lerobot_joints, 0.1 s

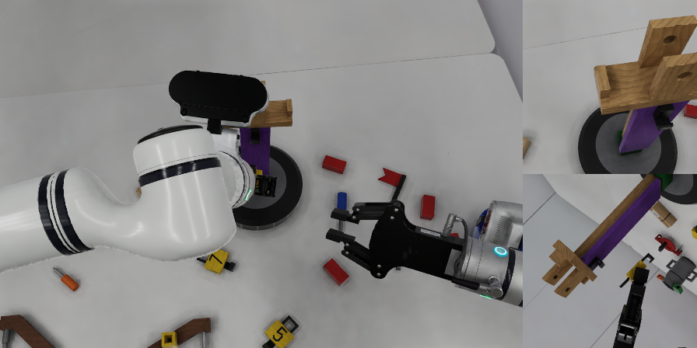R joints -9 95 -96 -77 -50 -71 -152, 301 -146 246, 46 88 -13, -68 25 -68, 20. L joints -76 -109 127 83 140 85 112, 396 -43 195, 42 -16 -89, -28 -96 4, 35. Camera 93 -28 799, 46 -5 -89, -11 -99 0
{"right_j1.pos": -8.7, "right_j2.pos": 94.6, "right_j3.pos": -96.0, "right_j4.pos": -77.1, "right_j5.pos": -49.7, "right_j6.pos": -71.0, "right_j7.pos": -151.8, "right_grip.pos": 32, "left_j1.pos": -75.6, "left_j2.pos": -109.1, "left_j3.pos": 127.1, "left_j4.pos": 83.2, "left_j5.pos": 139.6, "left_j6.pos": 84.7, "left_j7.pos": 111.7, "left_grip.pos": 55}

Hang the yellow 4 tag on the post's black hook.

{"right_j1.pos": -8.6, "right_j2.pos": 93.9, "right_j3.pos": -95.5, "right_j4.pos": -77.1, "right_j5.pos": -49.2, "right_j6.pos": -71.9, "right_j7.pos": -152.4, "right_grip.pos": 30, "left_j1.pos": -75.7, "left_j2.pos": -107.3, "left_j3.pos": 128.7, "left_j4.pos": 80.8, "left_j5.pos": 139.5, "left_j6.pos": 78.5, "left_j7.pos": 120.7, "left_grip.pos": 38}
